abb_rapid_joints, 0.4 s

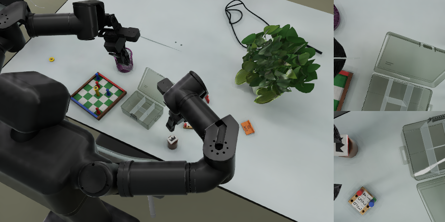R joints 63 -115 -63 -123 -70 69 24, 390 -268 133, 8 13 -99, 90 -44 2, 55. L joints -98 26 -94 -85 37 59 -58, 540 53 177, 3 -26 -96, -100 -9 -1, 1. Camera -166 -492 1236, 46 23 -86, 44 -90 0
T_ROB_R: MoveAbsJ [63.4,-115.4,-62.7,-123.4,-70.0,68.6,23.6], vmax, fine, tool0;
T_ROB_R: g_MoveTo 55.4;
T_ROB_L: MoveAbsJ [-97.5,25.6,-94.0,-84.8,36.5,58.7,-58.0], vmax, fine, tool0;
T_ROB_L: g_MoveTo 0.9;

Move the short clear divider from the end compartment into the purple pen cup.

T_ROB_R: MoveAbsJ [62.8,-116.3,-62.7,-125.1,-72.0,72.2,22.1], vmax, fine, tool0;
T_ROB_R: g_MoveTo 56.0;
T_ROB_L: MoveAbsJ [-96.5,25.5,-93.7,-74.9,35.5,54.6,-59.4], vmax, fine, tool0;
T_ROB_L: g_MoveTo 0.0;
